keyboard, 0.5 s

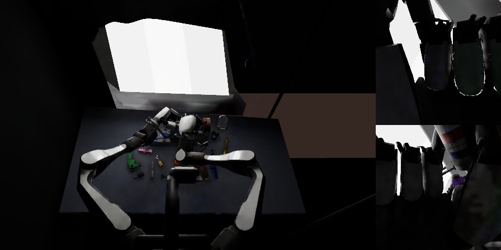R 59 999 678, 15 80 58, 0 58 -81, 41, tips 29 106 70, 31 39 76, 19 75 5, 35 73 -7, 50 72 -24. L -13 967 681, 99 -15 2, -1 8 100, 14, tips 39 -96 65, 37 -56 67, 19 -76 8, 34 -74 -5, 46 -74 -24. Camera 1137, 1 82 57, 100 -2 0

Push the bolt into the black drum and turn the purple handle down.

R> a1 f1 x2 L> e1 x14
